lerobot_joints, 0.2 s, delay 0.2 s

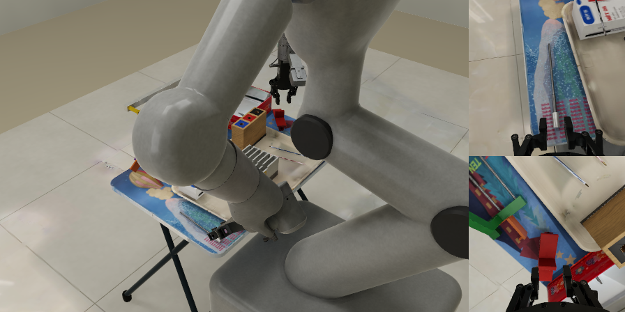R joints 58 55 -106 -97 -27 -1 50, 299 -247 109, 0 3 -100, 57 82 2, 29. L joints 6 54 95 -93 -46 -38 53, 109 245 55, 70 -5 -71, -7 -100 0, 21. Camera -432 811 860, 53 -60 -61, -75 -66 0
{"right_j1.pos": 57.7, "right_j2.pos": 55.4, "right_j3.pos": -105.9, "right_j4.pos": -96.5, "right_j5.pos": -26.8, "right_j6.pos": -1.3, "right_j7.pos": 50.5, "right_grip.pos": 41, "left_j1.pos": 5.9, "left_j2.pos": 54.3, "left_j3.pos": 95.3, "left_j4.pos": -92.7, "left_j5.pos": -46.1, "left_j6.pos": -37.7, "left_j7.pos": 53.1, "left_grip.pos": 30}

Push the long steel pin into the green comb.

{"right_j1.pos": 57.6, "right_j2.pos": 62.6, "right_j3.pos": -114.4, "right_j4.pos": -105.3, "right_j5.pos": -54.1, "right_j6.pos": -13.5, "right_j7.pos": 43.1, "right_grip.pos": 40, "left_j1.pos": 5.9, "left_j2.pos": 54.3, "left_j3.pos": 95.3, "left_j4.pos": -92.7, "left_j5.pos": -46.1, "left_j6.pos": -37.7, "left_j7.pos": 53.1, "left_grip.pos": 31}
